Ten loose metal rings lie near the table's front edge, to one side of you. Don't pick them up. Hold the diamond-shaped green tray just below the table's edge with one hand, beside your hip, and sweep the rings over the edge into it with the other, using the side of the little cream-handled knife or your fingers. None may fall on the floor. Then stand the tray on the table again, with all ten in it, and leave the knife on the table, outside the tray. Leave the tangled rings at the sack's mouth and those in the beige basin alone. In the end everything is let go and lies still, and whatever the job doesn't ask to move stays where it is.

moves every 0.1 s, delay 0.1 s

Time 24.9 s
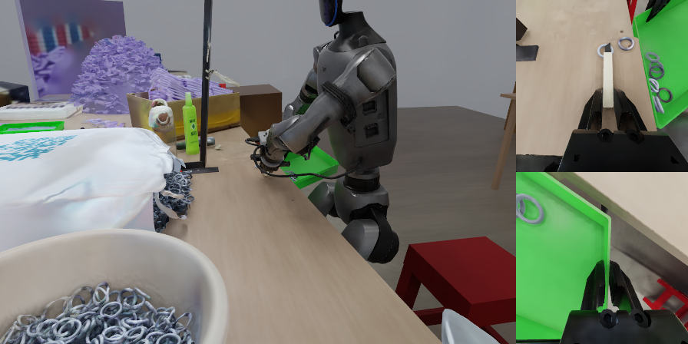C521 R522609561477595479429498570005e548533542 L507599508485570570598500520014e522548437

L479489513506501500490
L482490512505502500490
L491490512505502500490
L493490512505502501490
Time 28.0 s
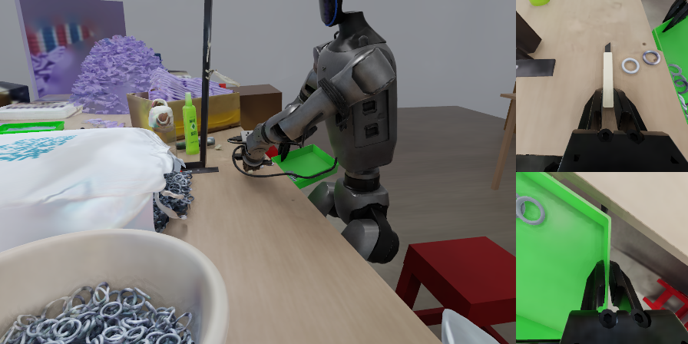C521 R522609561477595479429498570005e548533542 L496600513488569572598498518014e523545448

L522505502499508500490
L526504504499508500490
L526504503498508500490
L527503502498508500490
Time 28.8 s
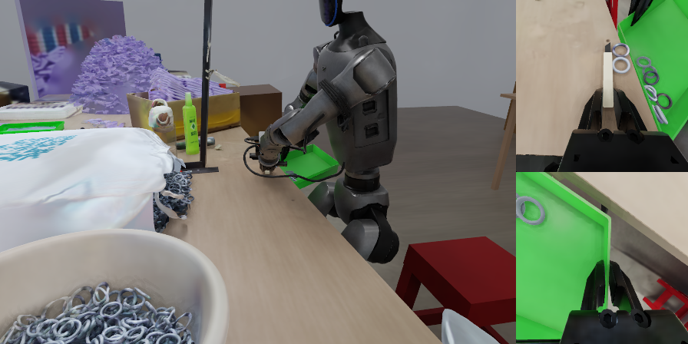C521 R522609561477595479429498570005e548533542 L510600516499569573600500502014e523547445

L528503495499508499490
L528503495499508499490
L519493493499504499490
L511484493
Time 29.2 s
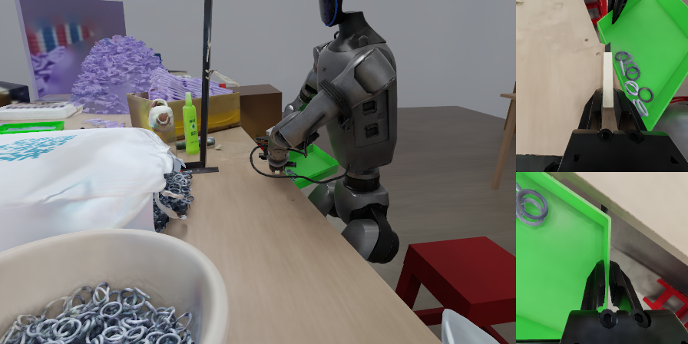C521 R522609561477595479429498570005e548533542 L518600514505569572600500493014e523547442

L502482481500495499490
L498485471501489499490
L498490468501488498490
L500490470501488498490
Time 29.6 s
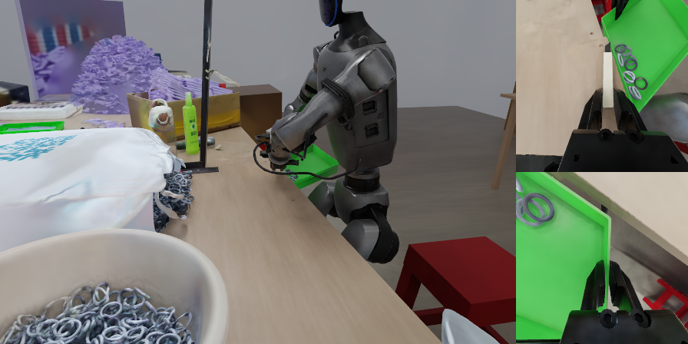C521 R522609561477595479429498570005e548533542 L517596506499571571600501501014e521547433

L499491472501489499490
L498493473501489499490
L499493479502492499490
L501495487501495499490
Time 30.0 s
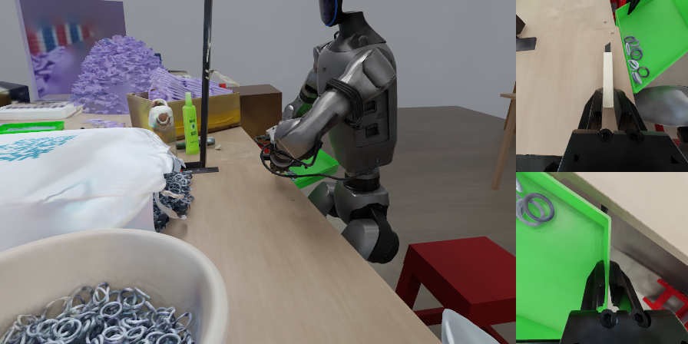C521 R522609561477595479429498570005e548533542 L515594495490570570599500514014e522547423

L501495490501496499490
L501496490501496499490
L500498488500495499490
L501498491501496499490
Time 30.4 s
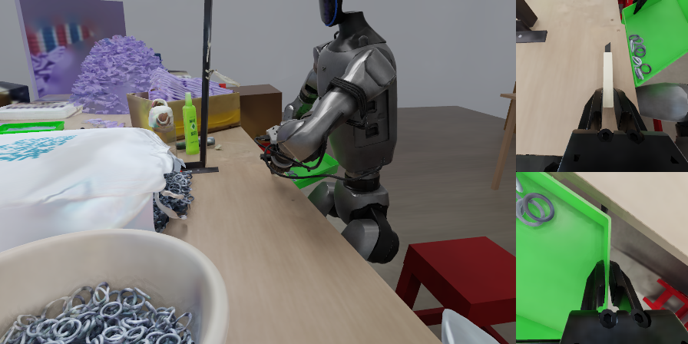C521 R522609561477595479429498570005e548533542 L514593491486570570598500520014e523547418

L501498493501497499490
L500499493501497499490
L500498494501497499490
L501498493501497499490
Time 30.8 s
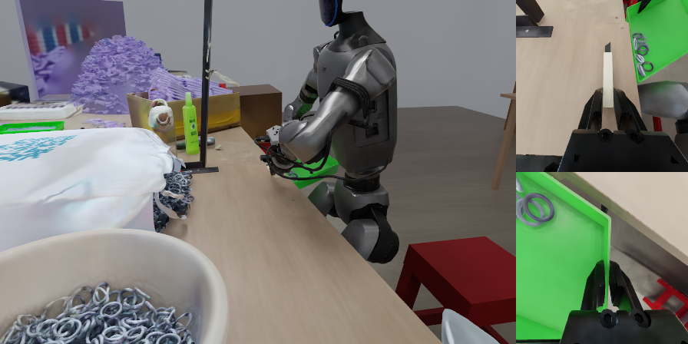C521 R522609561477595479429498570005e548533542 L514593488483570569597500524014e524546415

L501498494
L502499497
L502499499
L502500499
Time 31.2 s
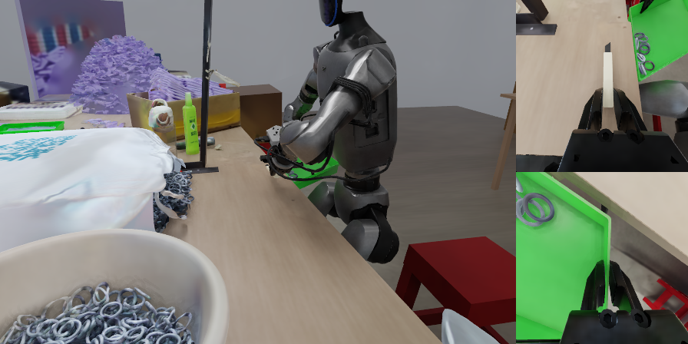C521 R522609561477595479429498570005e548533542 L514592487482570569597500525014e524546414

L502500500
L502500500
hold
hold
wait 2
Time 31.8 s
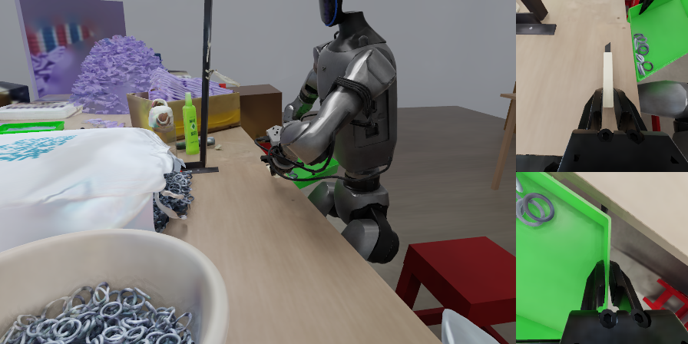C521 R522609561477595479429498570005e548533542 L514592487482569570597499525014e525546413

hold
R504494505 L501501485
R508488510 L501502471
R507481510 L503502461
R501476506 L506501464
R497474501 L506501463
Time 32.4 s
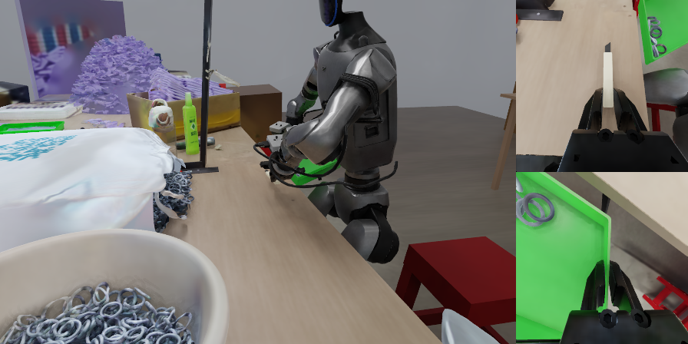C521 R526604564478596480428498570005e550530544 L513593476481570568596499528014e528543405

R495485497498501502496 L505500477
R493485495498502502496 L505500477
R494481496498502501496 L505501472
R495475496 L504503460
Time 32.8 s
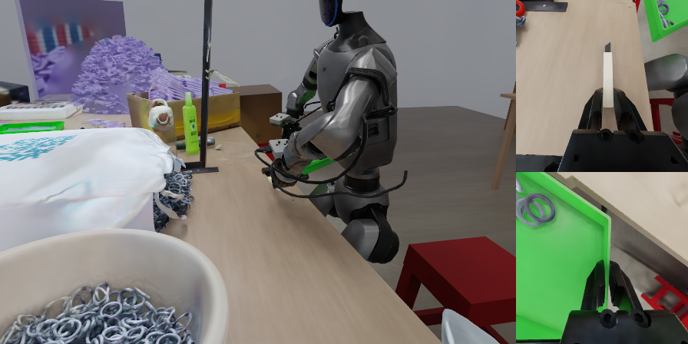C521 R526597564478595479428499570005e551522546 L514593465482570569596499527014e533538397

R493484495498502502496 L504502475
R484493485498501502496 L503503474
R477499476 L504503469
R474499470 L503505457
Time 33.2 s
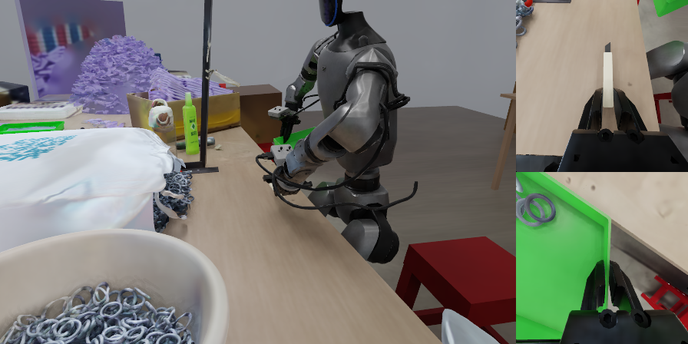C521 R523592562478595478428499570005e549514546 L515593455482569570596499526014e539533392

R483500478 L503504472
R483501477 L503504472
R478501475 L504504466
R473501468 L504505455
